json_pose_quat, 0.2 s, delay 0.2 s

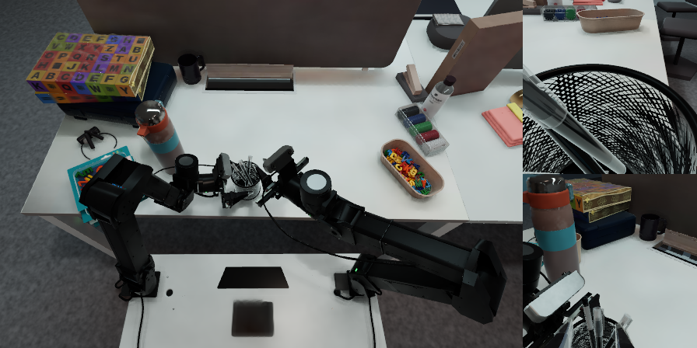R 248 -25 240, 71 69 -17, 70 -72 1, 27. L 287 21 87, 18 -97 -18, -98 -18 2, 81. Camera -138 -27 874, 49 0 -87, 0 -100 -1
{"right": {"position": [0.248, -0.025, 0.240], "rotation": [0.240, -0.708, -0.291, -0.597], "gripper": 0.027}, "left": {"position": [0.287, 0.021, 0.087], "rotation": [0.415, 0.594, -0.487, 0.487], "gripper": 0.081}}

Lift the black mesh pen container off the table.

{"right": {"position": [0.228, -0.044, 0.240], "rotation": [0.238, -0.713, -0.291, -0.591], "gripper": 0.028}, "left": {"position": [0.286, 0.022, 0.066], "rotation": [0.414, 0.595, -0.487, 0.488], "gripper": 0.062}}
